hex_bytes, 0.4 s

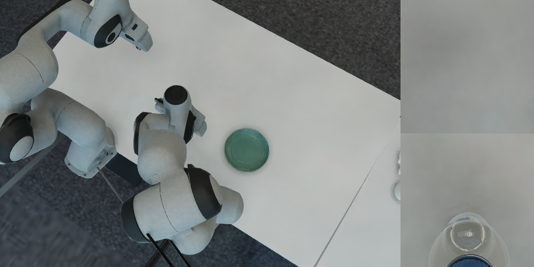R -80 1279 393, 0 100 0, 85 0 -53, 31. L -258 1109 642, -1 100 4, 84 3 -54, 78. Camera 1414, -1 96 27, 100 1 0

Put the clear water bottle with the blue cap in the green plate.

80880F77E8047FA7FDCF0800800800800800800000
